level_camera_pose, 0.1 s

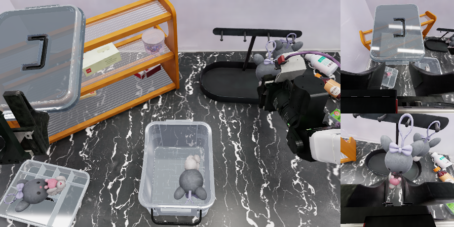R 237 596 480, -13 26 96, 99 -2 14, 34. L -258 346 234, -4 28 96, 100 0 5, 69. Camera 705, -5 83 56, 100 6 0
R559649370487526596599498514034 L436586308496528596600500505069

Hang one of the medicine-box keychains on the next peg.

R560647375486522596599498515031 L436586308496528596600500505029
